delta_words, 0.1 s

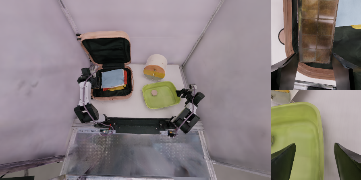R 434 837 460, -25 25 94, 96 22 19, 64. L -371 783 478, -11 86 50, 99 4 14, 54. Camera 969, 0 87 49, 100 0 0

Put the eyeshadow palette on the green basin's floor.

R right 0 tipaway 0 open 1 L right 13 up 7 away 1 tipaway 1 cw 2 close 13
